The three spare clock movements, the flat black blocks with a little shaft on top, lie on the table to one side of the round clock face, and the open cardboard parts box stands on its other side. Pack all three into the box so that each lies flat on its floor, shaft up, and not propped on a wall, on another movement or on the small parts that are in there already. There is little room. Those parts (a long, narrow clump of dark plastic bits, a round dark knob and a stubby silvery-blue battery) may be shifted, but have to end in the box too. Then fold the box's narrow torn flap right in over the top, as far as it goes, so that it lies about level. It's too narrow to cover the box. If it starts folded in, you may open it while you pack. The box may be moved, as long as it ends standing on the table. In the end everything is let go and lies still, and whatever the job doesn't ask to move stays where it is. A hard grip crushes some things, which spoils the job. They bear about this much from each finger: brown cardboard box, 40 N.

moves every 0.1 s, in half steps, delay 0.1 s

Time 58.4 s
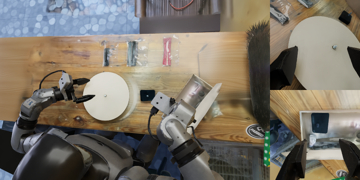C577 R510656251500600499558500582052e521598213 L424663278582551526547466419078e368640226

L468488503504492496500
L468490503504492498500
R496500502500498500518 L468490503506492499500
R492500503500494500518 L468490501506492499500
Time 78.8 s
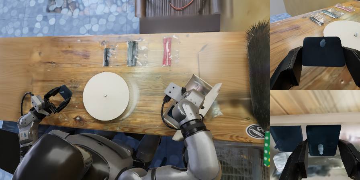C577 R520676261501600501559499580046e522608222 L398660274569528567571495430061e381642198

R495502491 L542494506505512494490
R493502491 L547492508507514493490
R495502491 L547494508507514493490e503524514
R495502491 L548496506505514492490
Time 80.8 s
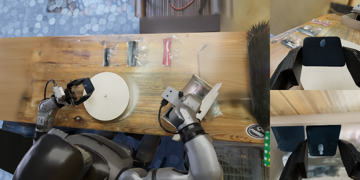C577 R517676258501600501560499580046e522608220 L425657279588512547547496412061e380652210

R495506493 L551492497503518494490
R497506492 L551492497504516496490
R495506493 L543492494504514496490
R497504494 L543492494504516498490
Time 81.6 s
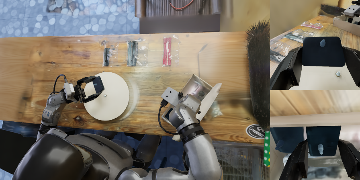C577 R517677257501600501560499580046e523608220 L436657280593510535536497407061e380656218

L549492490504518498490
R500500498500500500514 L549494488504518498490e497504538
R500500498500500500508 L549494488502520500490e496502542
R498500500 L547494488502520500490
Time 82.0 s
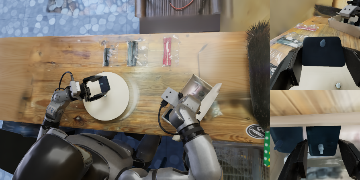C577 R517677257500600500560499580052e523608219 L442657280595510528528498404061e380657224

R500502500 L547490490502518500490
L545494488502518500490
L545496488502518502490
L545498488502518504490
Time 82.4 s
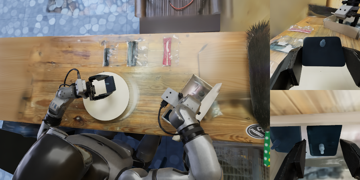C577 R517677257500600500560500580054e523608219 L448656279597511520520498402061e380657230

L545498486502520504490
L545498486502520504490
L533498487502514504490
R500494500 L533500487503514506490
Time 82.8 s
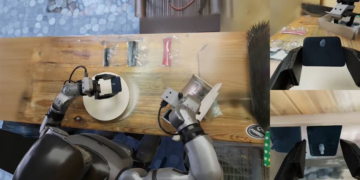C577 R517677257500600500560500580054e523608219 L454656279598513512512498401061e382658236

R500490500 L537498485503518506490
R500484500 L543496486505520507490
R502484502 L537502485503518506490
R502480502 L537504485503518508490
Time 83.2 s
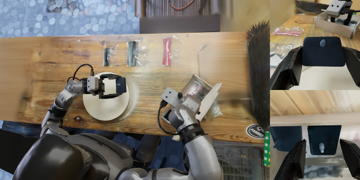C577 R516676257500600500560500580054e523608219 L459657278598517505505499400061e384658242

R502474502 L539504486503520510490
R504470500 L542504484505520512490
R504478500e503500492 L532504485503516510490
R506476501e503500492 L530504485505516511490
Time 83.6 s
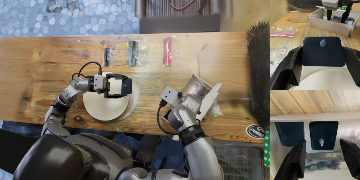C577 R516672257499600500560500580054e522606218 L465658277597522497497499400061e387658248

R504468504 L532504485505518511490
R504462504 L536504483507520513490
R504470504 L528506484505518511490
R504470502 L528508484505518512490
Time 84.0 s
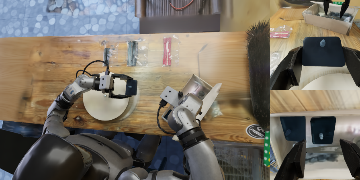C577 R516667256500600500559500580054e522605217 L469660276595528490490499401061e390657253

R504466502 L530508485507518515490
R506464503 L534506483509520515490
R506474501 L526506484507516513490
R506474501 L525510486507518515490
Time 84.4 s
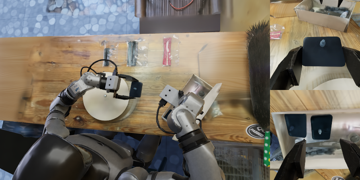C577 R516662257500600500559500581054e522603216 L473662274592536482481499402061e394656259

R506468501 L527512486508520517490
R506464501 L530514485510520517490
R508472501 L523512486509516515490
R508484501 L521512488509516515490
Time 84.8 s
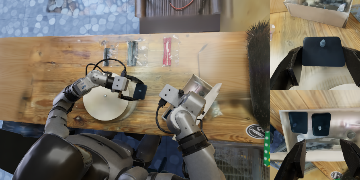C577 R516657257500600500559500581054e521601215 L477665272586544475473498404061e398654263

R508492501 L521514490510518517490
R506496503 L523518488512520519490
R506496503 L519516490512518517490
R506496505 L517518492513516515490
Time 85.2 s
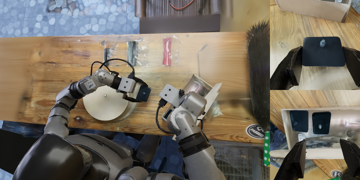C577 R516656256500600500559501581054e521600215 L480669270579553468465497407061e403652267

R506496503 L515520493513516515490
R506496503 L517522494513516515490
R504498502 L514514495511512511490
L512510499511510507490
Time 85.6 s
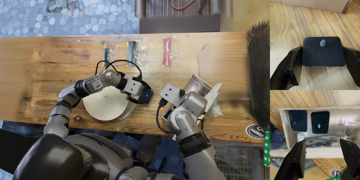C577 R517656257500600500559500580054e521600215 L481675268571561464459495409061e407651269

L510510501512510505490
L508508501510508503490
L504506502508504505490
L500504502506502505519
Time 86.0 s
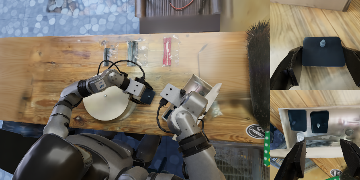C577 R517656257500600500560499580054e521600215 L483676268569562463455497411061e409651269

L500504500506502505519
L502500500506502503513
L502500504508502505500
L497492506508502505500
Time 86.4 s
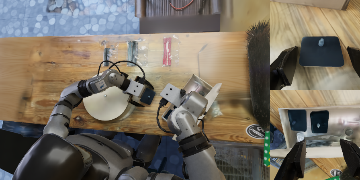C577 R517656257500600500560499580054e521600215 L483676268568562462454496411078e409651269

L493484507506500503500
L489474509
L489464509
L493458505502504496500
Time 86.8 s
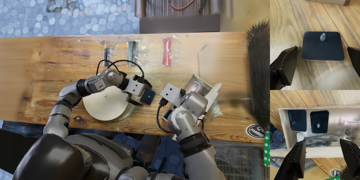C577 R517656257500600500560499580054e521600215 L480676269567566465456496410079e408650270

R494500501500492500516 L493454505503502492500
R490500503500486500516 L488458505501500490500
R486502505500480500509 L484458505501498488500
R484502503498476500500 L484458503501496488500
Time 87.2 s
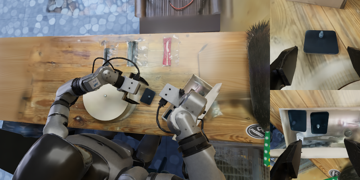C577 R516656257501600501556499583069e521600215 L477672271568565465458496409079e405648271

R488502501498482500500 L492464501501498488500
R490502501500484500500 L488468503501498490500
R488502503500482502500 L483472506501496490500
R486502503500480502500 L477470506503494490500
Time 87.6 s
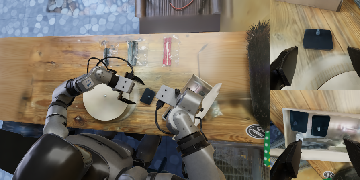C577 R514656258500600500548499588069e521600216 L474668271571562466461495408079e401648269

R486502503498480500500 L477468506503494488500
R486504501498480500500 L479468506503494488500
R486502503500480500500 L479470508503492490500
R486502503500478500500 L477470506503492490500
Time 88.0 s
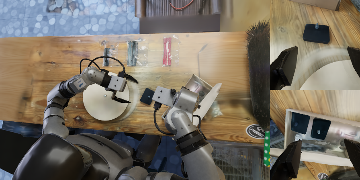C577 R512656259500600500537500593069e521600216 L468666272575559470466495406079e395648267

R486502503500478500500 L475472508503492492500
R484502503500478500500 L475472508503492492500
R486502501500482502500 L483474506505494492500
R486502503498480502500 L484476505505494494500
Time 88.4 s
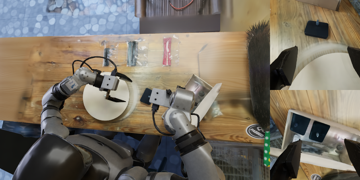C577 R510656260500600501526499596069e521600216 L463664273578557474472494404079e390648264

R484502503498478500500 L481476506505492494500
R484502505500476500500 L475476508503490494500
R486502503500478500500 L477476506503492494500
R482504502500476502500 L477474506504492496500
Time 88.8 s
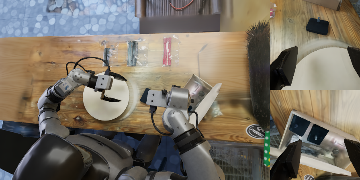C577 R508656260500600501514499599069e521600217 L459662274580556479478494403079e386647261

R480504502498472502500 L477474506504490496500
R480504504498470502500 L473476508504488496500
R486504503498478502500 L483480506504492496500
R486502503500480500500e495492506 L483478506506492497500
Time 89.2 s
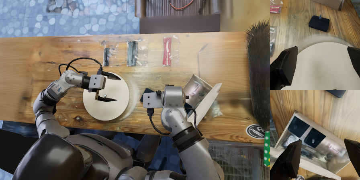C577 R505656261500600500499500600069e520600219 L454660275581556484485493401079e382646258

R482502504500474502500e493492505 L479478506504490498500
R480504502498472502500 L475480506504490498500
R478508502498470504500 L475478506504488498500
R478504504500468502500 L475478506506488499500
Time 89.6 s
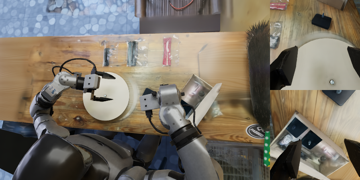C577 R502657262500600500483500599069e519599220 L450659275582556490492493401079e379645255

R482502504500472502500 L479480506506490499500
R479502506500470502500 L477480506506488499500e482484482
R475504508500466502500 L475480508504486498500e480484480
R480504504500470502500 L480480504504490498500
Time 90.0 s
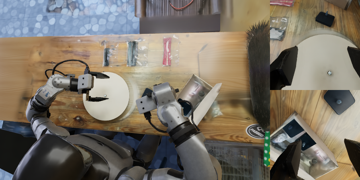C577 R498657263500600500466500594069e519599222 L445657276582557497501494400079e377644251

R480502504500470502500 L481478506506490499500
R477502506500468502500 L477480506506486501500
R480502504498472502500 L479484506504488500500
R480502504498472502500 L479482506504486498500
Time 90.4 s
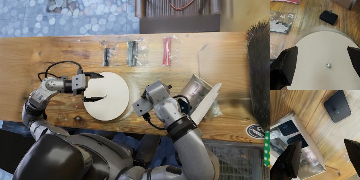C577 R495657264500600500448500586069e518600224 L440655277582558505509495401079e374643248

R477504506500468502500 L475482506504486500500
R480504504500472502500 L480484504504488500500e488490481
R480504504500472502500 L478484504504486500500e486486479
R475504506500470504500 L476482504504484498500
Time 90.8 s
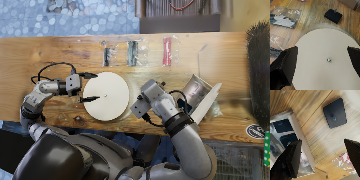C577 R492658265500600500434500575069e517600227 L436653277580559512518495402079e373643245

R477504506500472504500e489494515 L479480506506486497500
R479504506500474504500e489494515 L479482506504488498500
R480506502498476502500 L477484506504488500500
R480508502498476502500 L478486504504486500500e488484477
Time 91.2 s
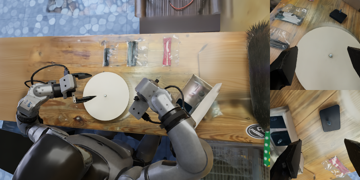C577 R488658267500600500422500563069e515600230 L432651278579558520527497404079e371642241

R484506503498482502500 L484488505502490498500e486482477
R486508503500484502500 L488484505504492496500
R484510503500486504500 L491480507506494497500
R484512503500488504500 L487484507504492498500
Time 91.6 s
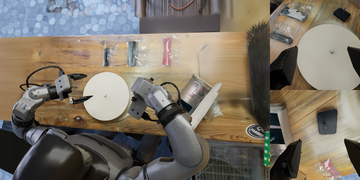C577 R486660267500600500415500553069e513601232 L428650278577559526534497406079e369640238

R484510503498490504500 L488490503502494498500e492486483
R484508503498490504500 L488490503502494498500e492484481
R486508503500490504500 L491486505504496496500
R488506501500494504500 L497484508506498497500
